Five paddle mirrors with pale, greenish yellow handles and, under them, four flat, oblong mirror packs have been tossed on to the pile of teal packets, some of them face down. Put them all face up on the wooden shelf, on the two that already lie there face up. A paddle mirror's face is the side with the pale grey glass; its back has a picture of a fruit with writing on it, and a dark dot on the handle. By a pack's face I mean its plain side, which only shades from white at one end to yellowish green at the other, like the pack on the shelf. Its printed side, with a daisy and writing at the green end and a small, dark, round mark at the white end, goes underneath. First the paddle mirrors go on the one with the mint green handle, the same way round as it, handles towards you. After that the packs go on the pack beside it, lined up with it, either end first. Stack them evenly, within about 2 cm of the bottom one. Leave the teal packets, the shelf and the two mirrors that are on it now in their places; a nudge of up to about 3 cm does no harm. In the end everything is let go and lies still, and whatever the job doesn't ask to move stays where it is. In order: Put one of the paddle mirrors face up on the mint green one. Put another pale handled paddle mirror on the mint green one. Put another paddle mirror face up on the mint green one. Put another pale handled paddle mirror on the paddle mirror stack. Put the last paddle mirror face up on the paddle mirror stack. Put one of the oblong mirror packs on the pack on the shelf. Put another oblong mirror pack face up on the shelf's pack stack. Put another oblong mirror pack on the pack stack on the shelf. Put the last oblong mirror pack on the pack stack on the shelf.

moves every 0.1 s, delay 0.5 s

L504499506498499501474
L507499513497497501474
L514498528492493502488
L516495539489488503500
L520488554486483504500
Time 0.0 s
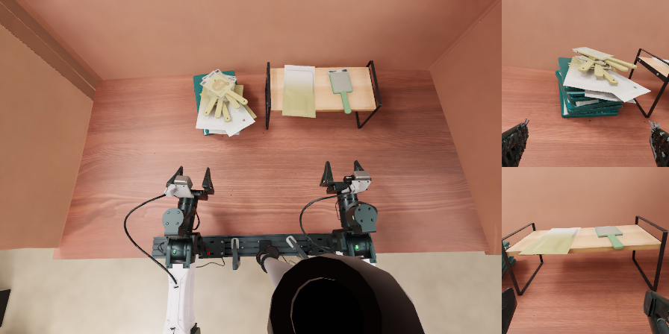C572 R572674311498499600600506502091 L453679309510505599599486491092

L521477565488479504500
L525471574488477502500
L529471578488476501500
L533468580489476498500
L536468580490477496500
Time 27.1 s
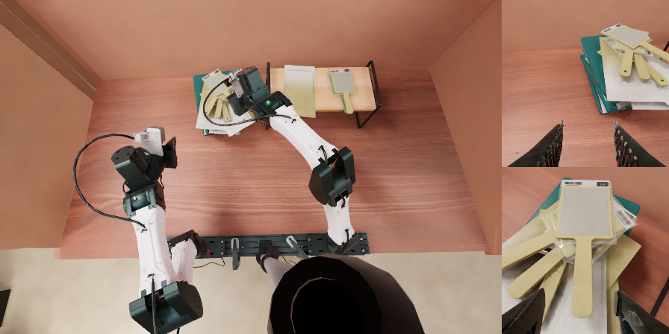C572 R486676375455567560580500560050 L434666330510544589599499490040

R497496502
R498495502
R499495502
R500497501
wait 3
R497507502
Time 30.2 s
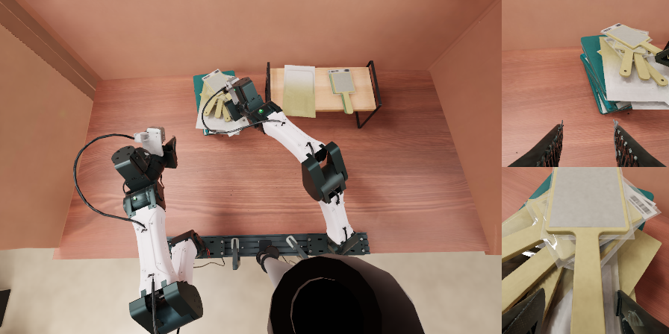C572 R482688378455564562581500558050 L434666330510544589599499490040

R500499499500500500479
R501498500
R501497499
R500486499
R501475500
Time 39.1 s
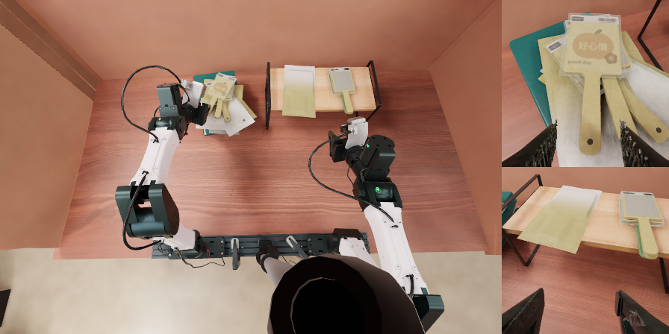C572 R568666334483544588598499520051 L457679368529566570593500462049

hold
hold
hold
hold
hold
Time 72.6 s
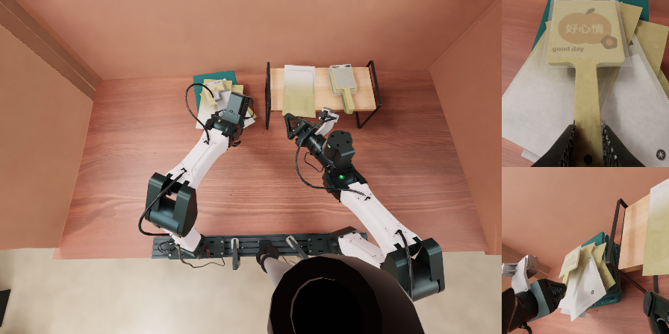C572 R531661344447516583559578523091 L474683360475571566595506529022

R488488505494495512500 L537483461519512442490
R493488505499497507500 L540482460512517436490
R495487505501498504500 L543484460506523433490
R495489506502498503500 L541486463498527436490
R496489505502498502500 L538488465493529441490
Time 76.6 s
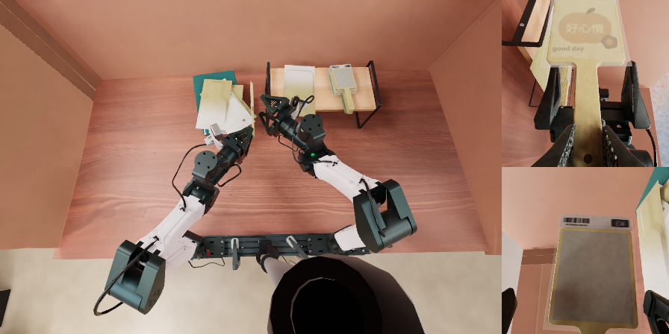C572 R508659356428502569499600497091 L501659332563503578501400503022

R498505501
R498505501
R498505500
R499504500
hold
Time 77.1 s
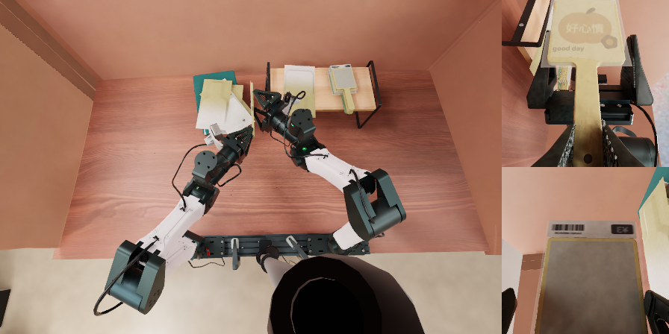C572 R503660359428502570497600494091 L501659333563503578501400502022

hold
hold
R500501500499499499460
R500501500499499499460
R500500500500499500460
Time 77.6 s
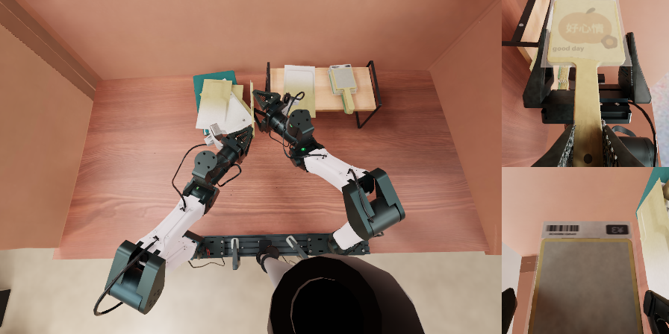C572 R503660360429503571497600494091 L501659333563503578501400502022

R500500500500500500460
R500500500500500500460
hold
hold
hold
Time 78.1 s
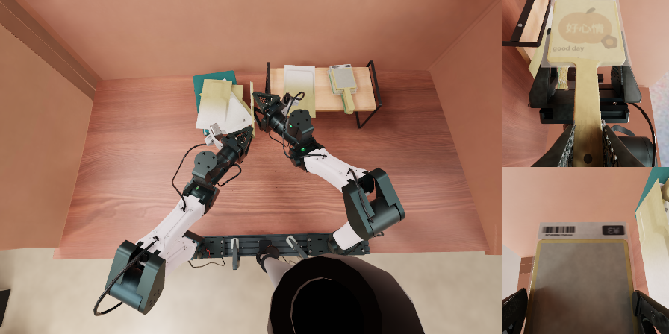C572 R503661360429503571498600493074 L501658333563502578501400502022

hold
L492500497500500500518
L484500493500500500518
R507501503501501496490 L472500488500499501515
R514501505502503492490 L464506483499500503500
R529498511507506482490 L462517485501498512500
R546491518512509474490 L464523489503497521500
R564481524517509464490 L461526493507495533500
R573471526522508458490 L454526496510493543500
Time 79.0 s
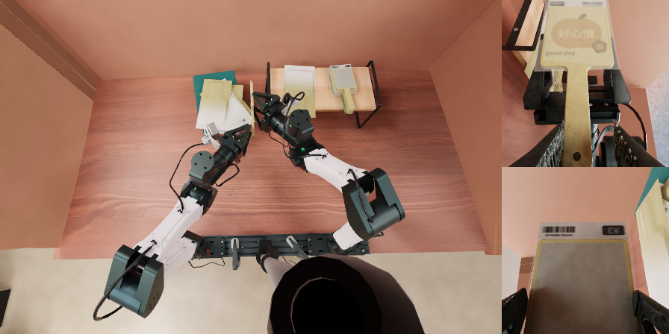C572 R503661360429504571498600492074 L497655332561500579500400500039

R581468530522504450490 L446522498513493552500
R601471540522508444490 L441515500515494559500
R599473538518502441490 L439507502514498563500
R590478534513495440490 L439504502512501566500
R586487534506490443490 L442505503508504564500
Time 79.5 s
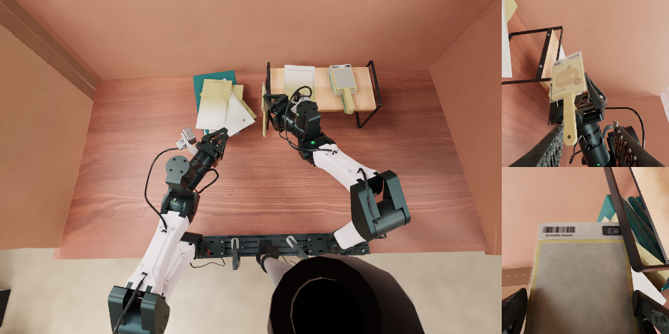C572 R515671364437528573527595487074 L479657329552509585522402497039

R585498534500489445490 L446508503503506560500
R576501531497487452490 L455510503499507551500
R568498528496486457490 L462509503498508543500
R553495521497487467490 L475507502498507530500
R542495517498489474490 L485507501498505519500
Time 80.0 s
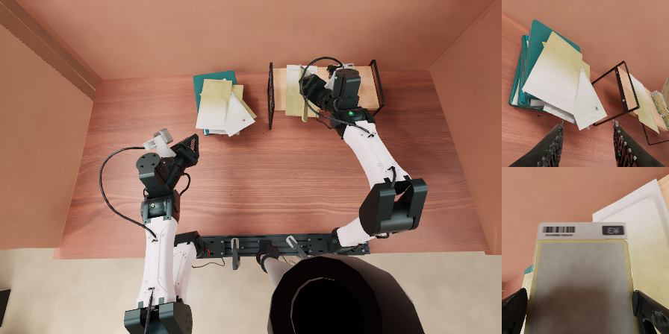C572 R552664378468552579580559494074 L452663329526531591581441497039

R526496510499492483490 L494506501499503510500
R515497506501495489490 L496506501498502505500
R508498502501497494490 L497507500
R507498500501499496490 L497506501
R507498501 L497506500
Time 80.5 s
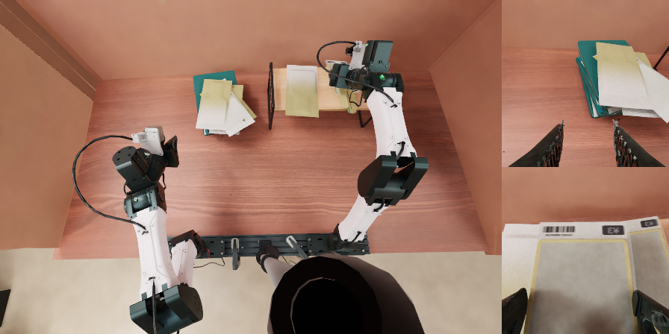C572 R578666390490571570599512503074 L435665329511542590599493492039

R506498500 L498505500
R506498500 L499503500
R505498500
R503498501
R501498501
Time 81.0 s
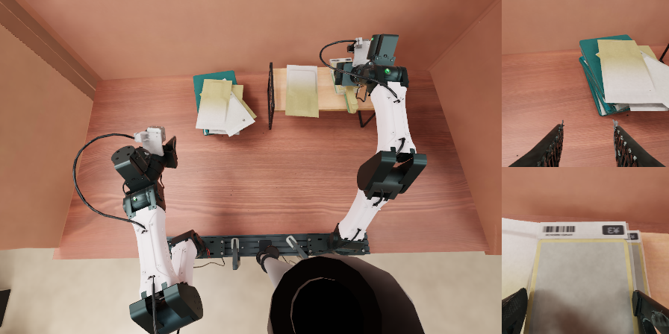C572 R582666391493572569600502509074 L434665330510543590599500489039

R499498501
hold
hold
R501502502 L491501495502494499500
R503504504 L481503489503487499500
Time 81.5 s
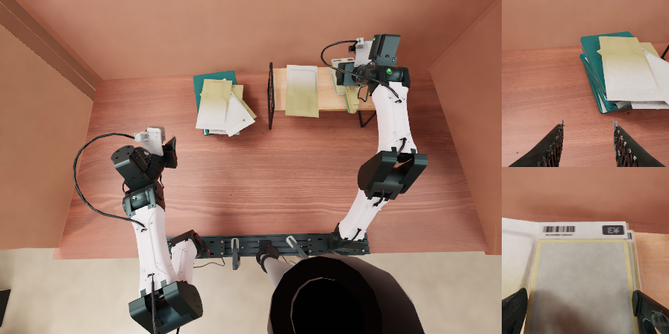C572 R583666391494572569600500509074 L434666330510544589599500489039

R507508507500500501490 L463507478506475499500
R511513509 L449515467507465499500
R513517510499499502490 L439522461507457498500
R512518510499498502490 L434524459507453498500
R506519508499497502490 L440524462505458498500
R501520506500497502490 L448524465504462498500
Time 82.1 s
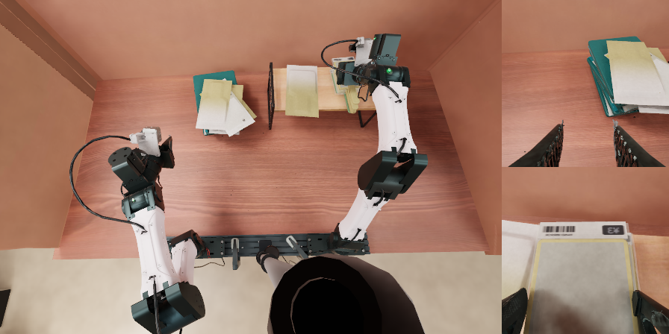C572 R584665392494571570600500508074 L430664328503541591600501496039

R497519502500497502490 L467520476502475499500
R496525497498497503490 L483517484500485498500
R496525494495498503490 L492514490499492498500
R496517494496498502490 L497512493500495498500
R496512495497498502490 L499512494500497498500
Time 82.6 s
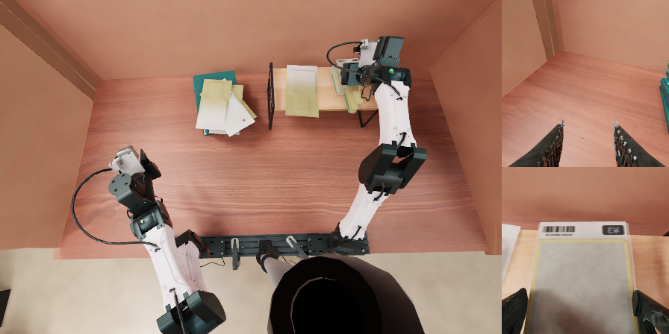C572 R590671396496571570600500507074 L408667315456528585589501545039

R496512495497498502490 L499512495499497498500
R496512495497498502490 L500510496
R496512495497498502490 L500506498
R496509496498499502490 L501504499
R497505497
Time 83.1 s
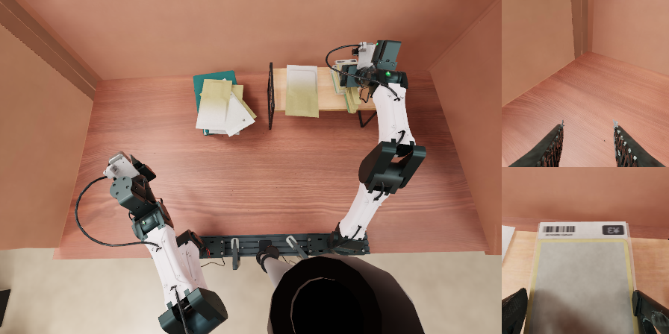C572 R590674398495570571600500508074 L402668312444527578581500558039

R499501498500500501518
R499501497499500501518
R499493494499500501516
R500482493
R499467489502500499500
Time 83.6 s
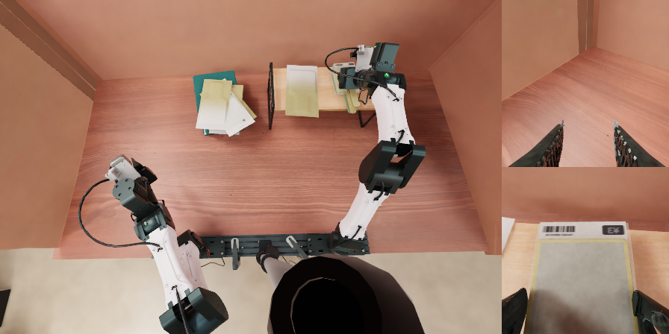C572 R589677397493572569600501509074 L401671310442529576580500560039

R497451487505499497500
R486443486509497494500
R476441487512494491500
R461456483512491487500
R447475481511489484500
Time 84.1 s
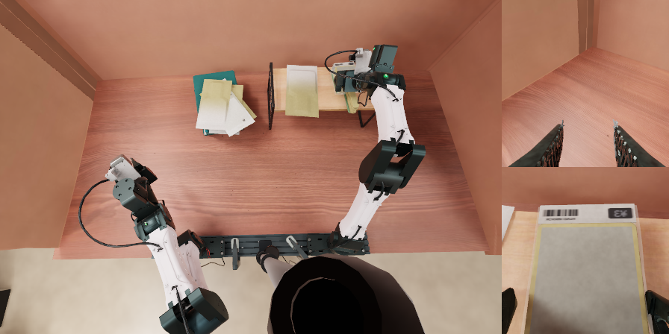C572 R589680394491575565599503510091 L401671310442529576580500561039

R436490476509487480500
R433493473509487478500
R429489470511487474500
R427485469513487472500
R424485468513488469460
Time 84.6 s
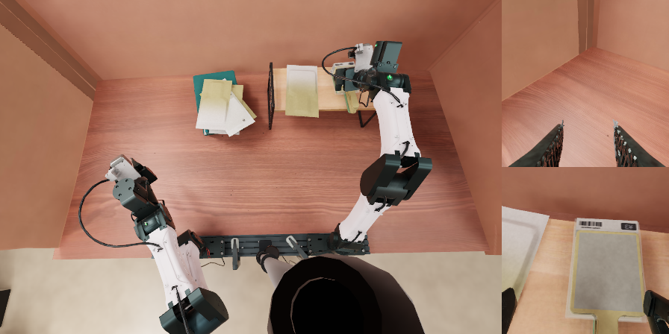C572 R581667388491570571599496516091 L401671310442529576580500561039

R424486467514489468460
R424488468514490466462
R426487467515492466480
R428486469515493465491
R429491472514494465500
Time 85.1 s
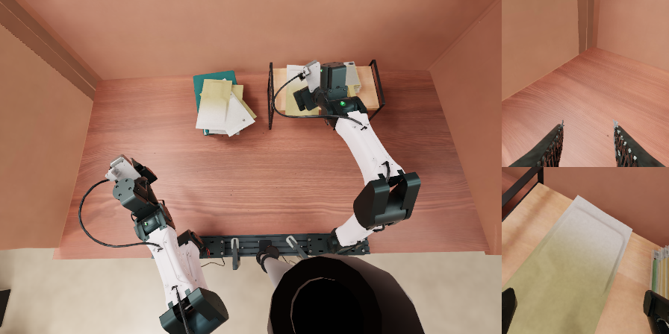C572 R543667374490562577584464540071 L401671310442529576580500561039

R431493478514496466500
R433490479514497467500
R439493480514498470500
R443498482513499472500
R453509484511500476500
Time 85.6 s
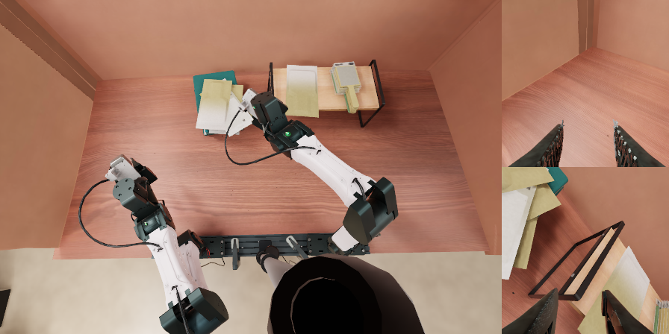C572 R508666359493553584555432548033 L401671310442529576580500561039

R459516486510500479500
R471515490509501484500
R478510493508502488500
R487499497507503494500
R493491500507503498500
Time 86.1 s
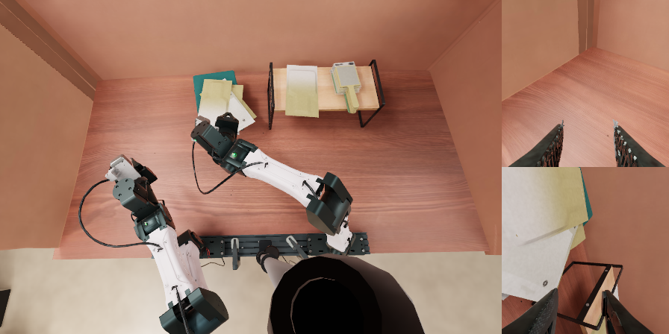C572 R478670349500544590518412544033 L401671310442529576580500561039

R496488500506503500500
R496489500505503500500
R496490499504502500500
R495490499504502500500
R496494498503502500500
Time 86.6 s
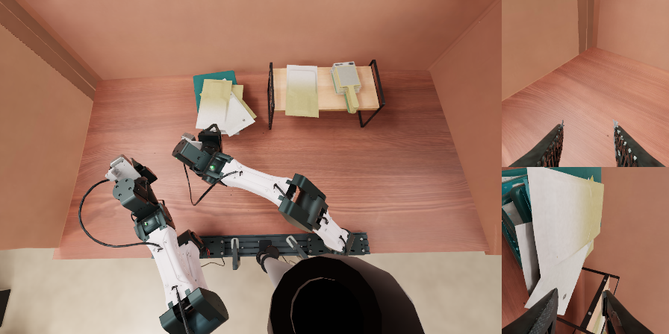C572 R468680345505540592500408540033 L401671310442529576580500561039

R497498498
hold
R500502500
hold
hold
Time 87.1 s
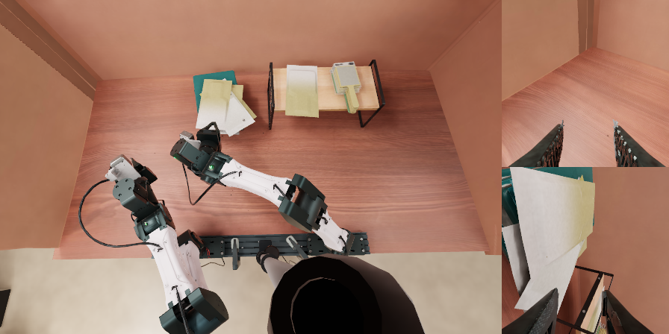C572 R467677345506536593501407536033 L401671310442529576580500561039

hold
hold
hold
R497505501502500500500
R494510502505500500500
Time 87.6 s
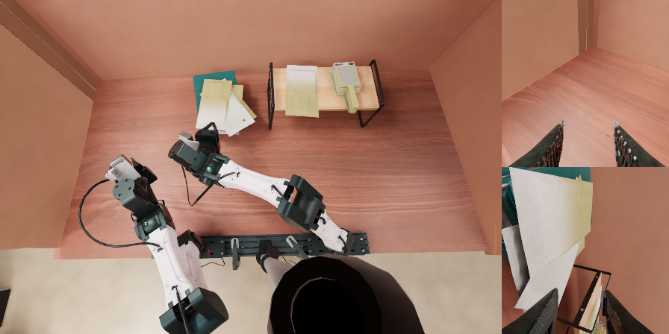C572 R467677345507535593500406535033 L401671310442529576580500561039

R487522504509500498500
R485536503512500493500
R484551502513500487500
R486558502513501483500
R489555502511501480500
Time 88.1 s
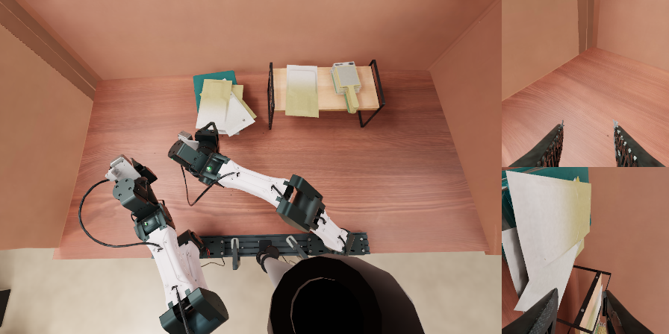C572 R466676345507533594504406533033 L401671310442529576580500561039

R491549502510502479500
R495535500506501480500
R496521500503501483500
R497502501501500489500
R497492503501500494500
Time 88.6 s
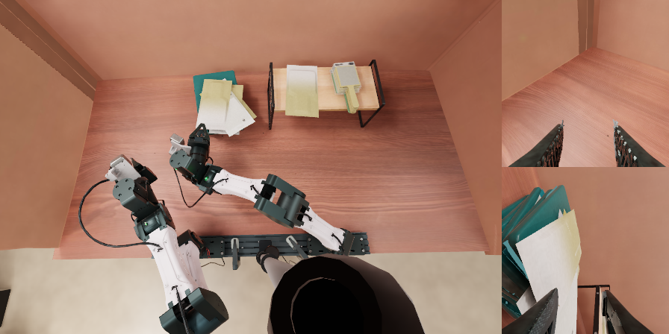C572 R455688349505508600515401507033 L401671310442529576580500561039

R498493509501499497500
R500495516
R501498521500499497500
R503501526499499496500
R504502526499499497500
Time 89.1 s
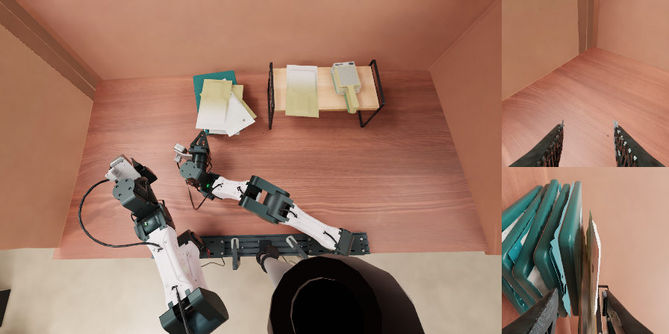C572 R454698349508501600501400501033 L401671310442529576580500561039

R503501521
R500502513500497498500
R499502508500497498500
R499503506500497498500
R500503506
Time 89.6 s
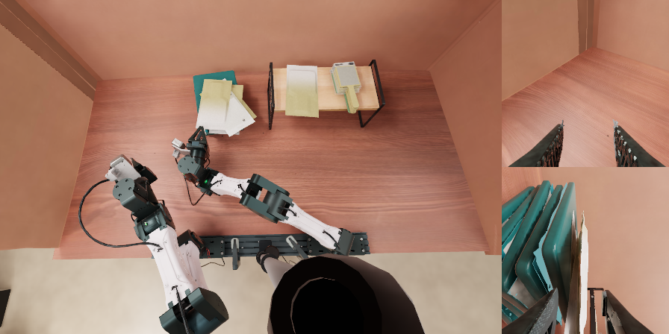C572 R453696354509501600500400501033 L401671310442529576580500561039

R500502506
R500502506
R501502505
R501501504
R500501502
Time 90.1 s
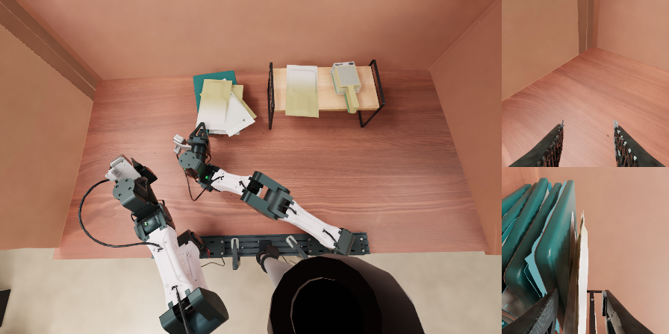C572 R454696357509501600500400501033 L401671310442529576580500561039

hold
R500501499500500500468
R500500499500500500468
R500500499500500500489
hold
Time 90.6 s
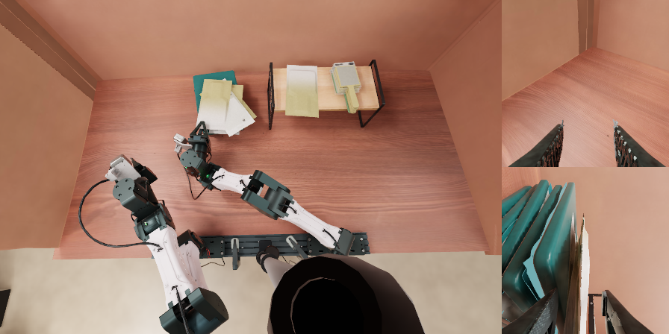C572 R454696358507501600498400501033 L401671310442529576580500561039

hold
hold
hold
hold
hold
